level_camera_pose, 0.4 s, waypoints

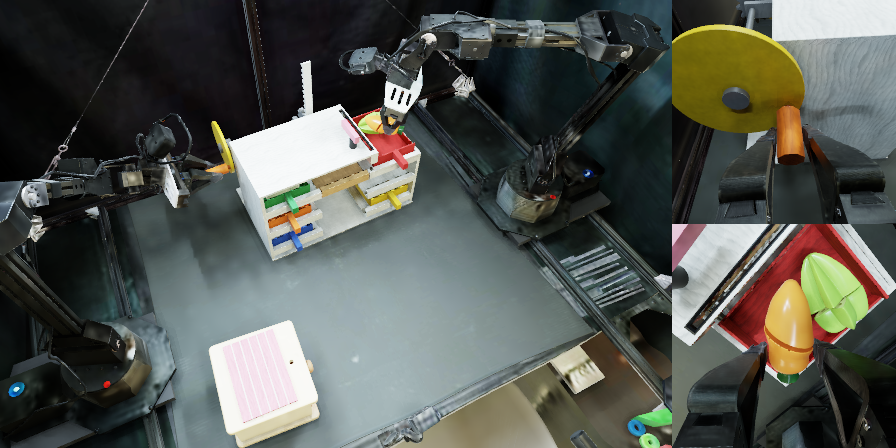R 111 663 747, -22 97 7, 31 0 95, 35. L -253 731 675, 82 35 45, 48 1 -88, 20. Camera 889, 0 80 59, 100 0 0
R528666437478597507531500595035 L437683419582535545548501412020

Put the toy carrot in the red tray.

R527674436478597508530499595027 L437683419582535545548501412013
